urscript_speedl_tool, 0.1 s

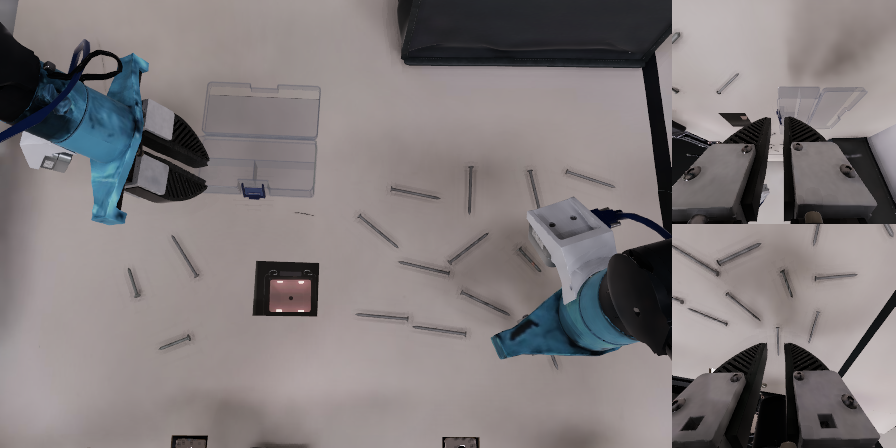R 211 641 70, 1 100 0, 95 -1 31, 22. L -158 626 234, 51 86 -3, 5 1 100, 17. Camera 692, -1 96 27, 100 1 0

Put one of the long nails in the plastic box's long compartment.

speedl(in_tool([0.000, 0.000, -0.005, 0.00, 0.00, 0.00]), a=5) # right
rq_move(199) # right
speedl(in_tool([0.003, -0.001, -0.007, 0.00, 0.00, 0.00]), a=5) # left
rq_move(211) # left
